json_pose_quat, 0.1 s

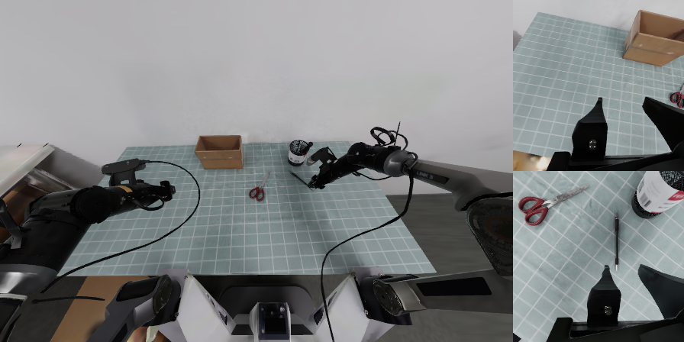R 346 -201 70, 26 23 -94, 64 -77 -1, 50. L 240 330 176, 57 9 -82, 21 -98 4, 69. Camera 19 30 564, 61 1 -79, 0 -100 -2
{"right": {"position": [0.346, -0.201, 0.070], "rotation": [0.064, -0.925, -0.335, -0.165], "gripper": 0.050}, "left": {"position": [0.240, 0.330, 0.176], "rotation": [0.012, -0.947, -0.107, -0.304], "gripper": 0.069}}

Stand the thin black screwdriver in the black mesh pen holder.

{"right": {"position": [0.347, -0.201, 0.070]}, "left": {"position": [0.237, 0.336, 0.176], "rotation": [0.031, -0.943, -0.093, -0.319], "gripper": 0.070}}
